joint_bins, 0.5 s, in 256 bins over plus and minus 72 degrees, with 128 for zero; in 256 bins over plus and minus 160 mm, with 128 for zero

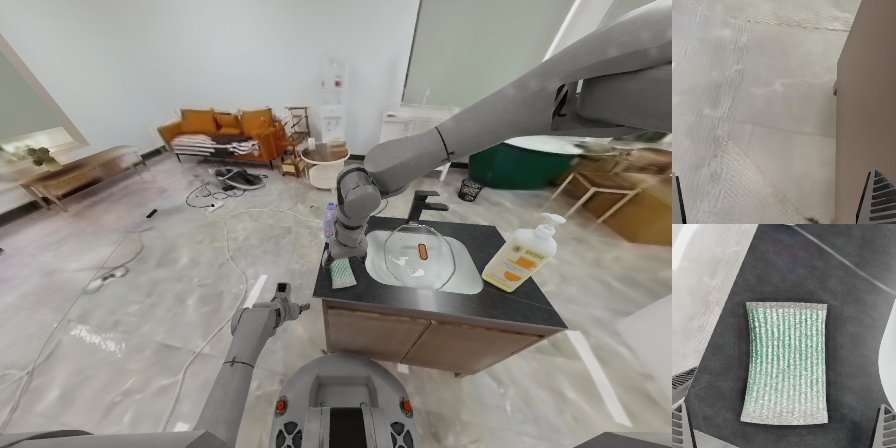R joints 61 -23 -126 -115 167 -9 -54, 444 3 118, 21 5 -98, 22 -97 0, 119. L joints 66 0 1 -103 -1 56 -1, 447 211 -183, 51 -3 -86, -1 -100 3, 119. Base. Camera 52 26 640, 75 0 -66, 0 -100 0

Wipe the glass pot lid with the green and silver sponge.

128 128 128 128 128 128 128 254 128 128 128 128 128 128 128 253 128 128 128
